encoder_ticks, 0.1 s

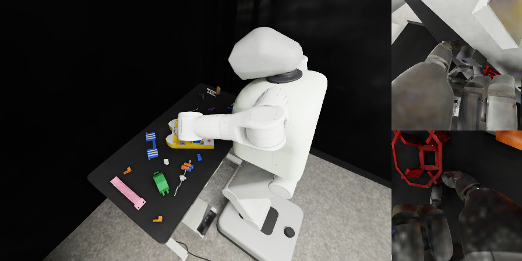R joints 77 -74 -40 100 137 -24 -23, 259 -270 17, 70 13 -71, 19 -98 0, 11, tips -41 -86 193, -40 -103 193, -24 -79 96, -4 -83 91, 16 -88 80. L joints 84 -10 -38 68 -87 -14 26, 293 -97 45, -43 -25 -87, 50 -87 0, 32, tips -45 74 198, -44 114 197, -25 76 100, -5 79 94, 14 83 85. Camera -22 656 935, 36 -57 -74, -84 -54 0
2925,1209,1588,3185,3610,1770,1789,11,-41,-86,193,-40,-103,193,-24,-79,96,-4,-83,91,16,-88,80,3000,1933,1611,2822,1061,1891,2340,32,-45,74,198,-44,114,197,-25,76,100,-5,79,94,14,83,85

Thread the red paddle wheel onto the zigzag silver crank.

2922,1217,1589,3177,3614,1772,1786,11,-41,-86,193,-40,-103,193,-24,-79,96,-4,-83,91,16,-88,80,3000,1933,1611,2822,1061,1891,2340,35,-45,74,197,-44,114,197,-25,76,100,-5,79,94,14,83,85
